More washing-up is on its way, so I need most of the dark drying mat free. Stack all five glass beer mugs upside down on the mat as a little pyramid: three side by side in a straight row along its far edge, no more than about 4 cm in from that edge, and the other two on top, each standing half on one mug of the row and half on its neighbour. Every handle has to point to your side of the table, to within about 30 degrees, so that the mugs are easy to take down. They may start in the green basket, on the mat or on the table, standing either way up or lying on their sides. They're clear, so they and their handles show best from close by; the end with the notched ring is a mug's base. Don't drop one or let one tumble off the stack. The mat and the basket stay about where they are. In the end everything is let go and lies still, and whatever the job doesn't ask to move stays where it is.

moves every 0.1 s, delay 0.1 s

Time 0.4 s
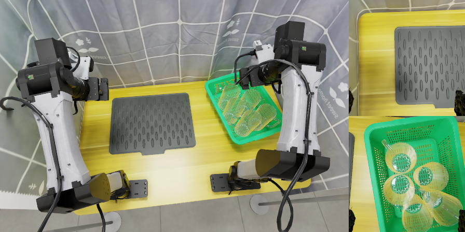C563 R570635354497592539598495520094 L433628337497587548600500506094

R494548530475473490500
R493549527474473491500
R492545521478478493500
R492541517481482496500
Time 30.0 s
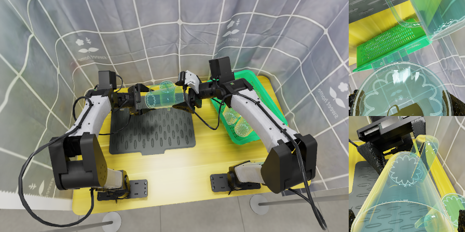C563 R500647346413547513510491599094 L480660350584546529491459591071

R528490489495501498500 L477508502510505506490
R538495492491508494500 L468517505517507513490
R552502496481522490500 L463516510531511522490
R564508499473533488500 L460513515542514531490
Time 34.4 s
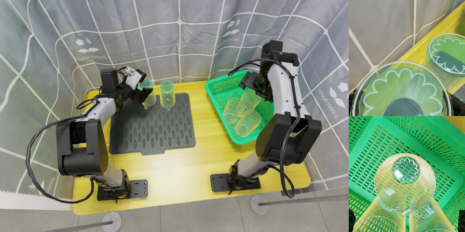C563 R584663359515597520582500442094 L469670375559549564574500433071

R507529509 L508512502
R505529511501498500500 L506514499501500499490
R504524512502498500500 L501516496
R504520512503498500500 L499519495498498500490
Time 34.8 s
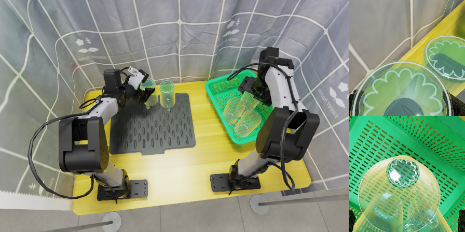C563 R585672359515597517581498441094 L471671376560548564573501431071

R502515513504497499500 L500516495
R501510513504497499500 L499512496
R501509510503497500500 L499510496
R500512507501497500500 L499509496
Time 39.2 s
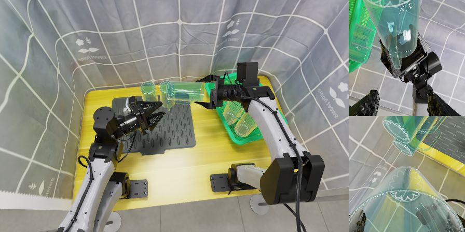C563 R519646350416543532495554416074 L490638328586506551488406532047

R494480494504497505490 L497499501
R494483495504497505490 L498499500
R496488497503498503490 L498499500
R497493499
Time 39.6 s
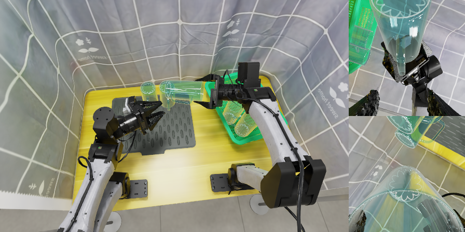C563 R518642349413538531495556417074 L490637329585506553487406530047

R499497500 L499502500
L500502500
hold
hold
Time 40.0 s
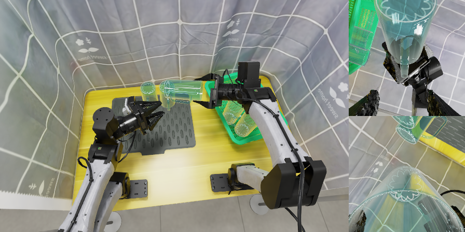C563 R517641349413537531495556417074 L490638329584506553488406531047

hold
hold
hold
hold
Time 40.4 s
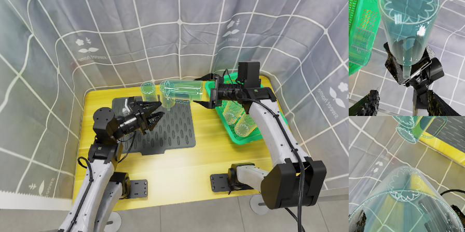C563 R517641349413537531495556417074 L490638329584507553488406531047

L500498499
hold
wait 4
L505491506503499498500
L509483512506498497500
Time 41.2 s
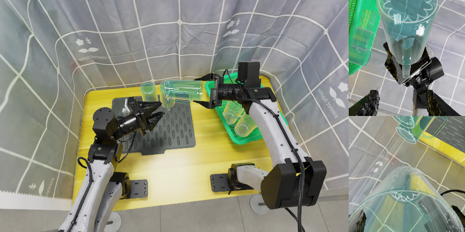C563 R517641349413537531495556417074 L490638329584507553488406531047

L513485517506499497500
L514486521505499497500
L514490521504498497500
L515489518504498497500
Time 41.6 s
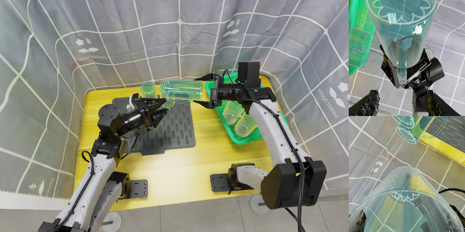C563 R517641349413537531495556417074 L495638333585507552489406531047

L515487515505498497500
L515485514505498497500
L513492512503498497500
L512499511501499498500
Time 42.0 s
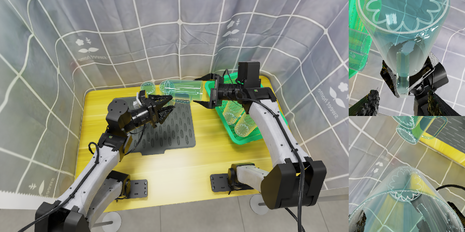C563 R517641349413538531495556417074 L499638335585507552489405530047

L511500510
L512499509501500498500
L509494506502500498500
L505491506503500497500
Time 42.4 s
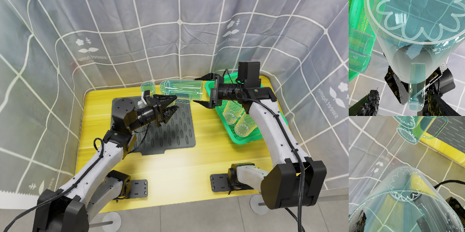C563 R517641349413537531495556418074 L503641337586509551490406533047

L502488505503499497500
L502489505503499497500
L501490505503499497500
L502490504503500497500
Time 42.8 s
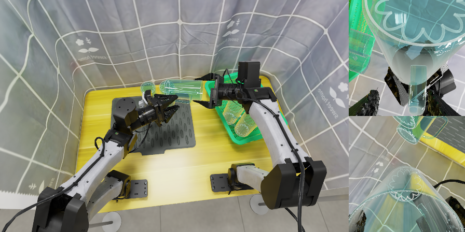C563 R517641349413537531495556418074 L503641338585508551490406532047

L502492503502500497500
L501494502
L501496501
hold
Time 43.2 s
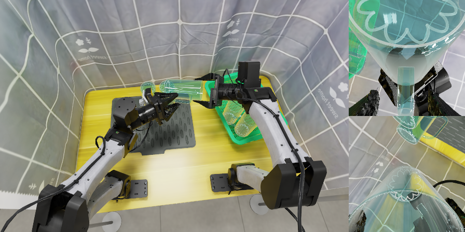C563 R517641349413537531495556418074 L504639338585505552488405530047

hold
hold
hold
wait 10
L499502500500500501460
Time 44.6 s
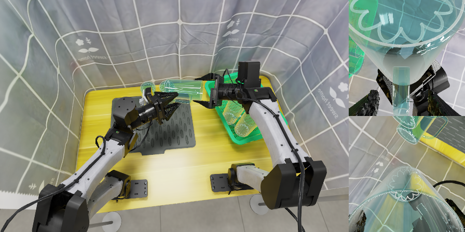C563 R517641349413537531495556418074 L504638338586505552487405530047

L499502500500500501460
L499502500500500501475
L499501500500500500491
L499501500500500500491
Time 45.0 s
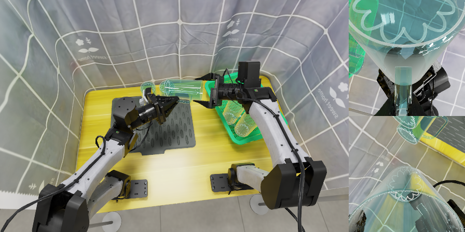C563 R517641349413537531494556417074 L504639338586505552488405530010

L499501500500500500491
R501501500500500500521
R501500500500500500521
R501500500500500500516
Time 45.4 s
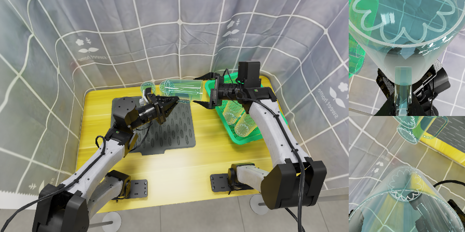C563 R517641349413537531494556418086 L504639338586505552488405530010

hold
R506497493500498500500 L496506498500502501491
R511492487500496501500 L492511497501504501491
R517490485500496501500 L483513501504502503491
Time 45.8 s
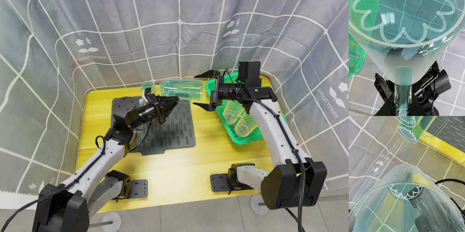C563 R518640348412537531495557418094 L503639339585505552488406530010

R521492486499497501500 L479513502508501504491
R525503487501498493500 L461512515516489512491
R528513488503498486500 L445513527523479520491
R533523489510493473500 L431508532529470530491
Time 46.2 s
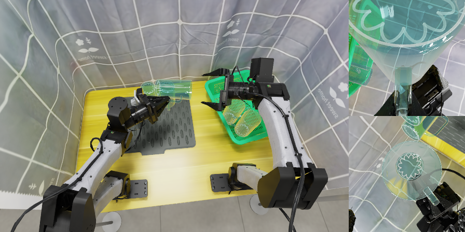C563 R525635346413538533497561421094 L493644343580509559492404525010

R537532490515488462500 L425503532531466537491
R542538490518480454500 L422503526528466546491
R545542487518474449500 L420509523523465552491
R549543484515467448500 L422522517512468559491
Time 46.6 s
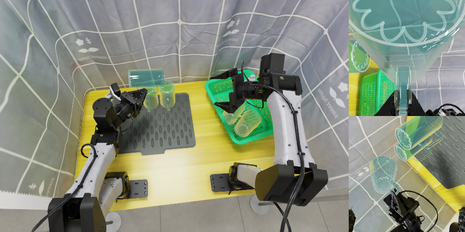C563 R535638345426557535526573437094 L470646353552513585522402502010

R551542481513462448500 L423529512503471564491
R554540480509456449500 L434535506493479567491
R556539478506452451500 L442534502486486569491
R559536478502448453500 L459539500478497566491
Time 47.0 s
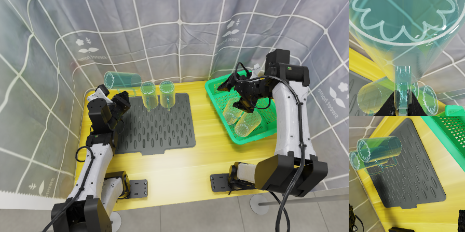C563 R549646343449581529575559469094 L449657356514533593570430514010

R561534477498446455500 L470548498470504562491
R563535480495444457500 L494549500470512548491
R565536481491443460500 L509545503473515536491
R558535484489449467500 L514534503481513523491
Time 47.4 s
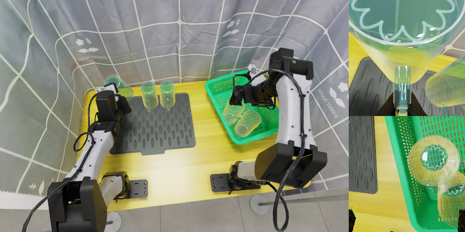C563 R565653341476595518596521516094 L443672357494560580596481521010

R551533485487456473500 L513525502488509514491
R535532485487469482500 L505511501495504508491
R524534484486480489500 L500501502499501505491
R515529487488489494500 L498495503500500503491
